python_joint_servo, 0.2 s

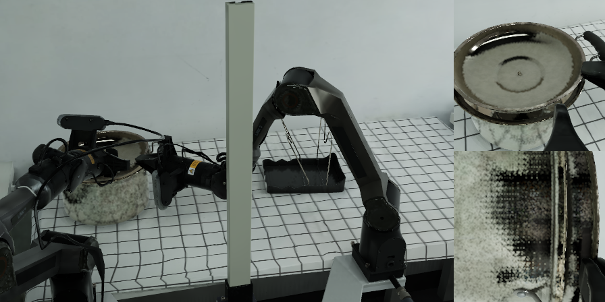R joints 61 122 -53 13 -63 -96, 299 137 149, 66 75 -4, 3 3 100, 2. L joints -26 25 -15 16 18 -18, 204 220 216, 85 -31 -42, -35 -94 -2, 39. Camera -843 211 793, 85 -20 -48, -23 -97 0
right.servo_j([1.073, 2.131, -0.921, 0.220, -1.108, -1.672])
right.gripper.move(0.002)
left.servo_j([-0.446, 0.442, -0.258, 0.282, 0.317, -0.311])
left.gripper.move(0.039)

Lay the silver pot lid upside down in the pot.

right.servo_j([1.075, 2.143, -0.916, 0.224, -1.115, -1.671])
right.gripper.move(0.000)
left.gripper.move(0.040)
